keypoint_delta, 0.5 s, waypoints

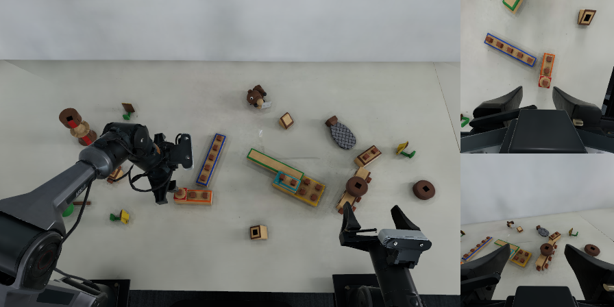R 296 671 174, 0 29 96, 99 13 -4, 99. L -140 739 274, 22 98 2, 11 -1 -99, 55. Camera 849, 0 91 42, 100 0 0

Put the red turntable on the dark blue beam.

L498520487495498484522499494
